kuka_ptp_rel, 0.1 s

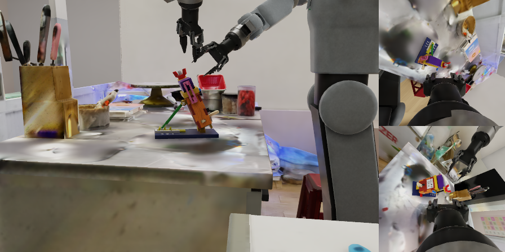R joints -119 -13 55 128 15 -4 -3, 438 -145 217, 60 61 -52, 65 2 76, 59. L joints 134 47 -90 -106 145 -2 -40, 452 -26 259, 11 -58 -81, 67 -56 49, 58. Camera 256 1110 236, 17 -97 -18, -99 -17 0

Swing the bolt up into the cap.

END
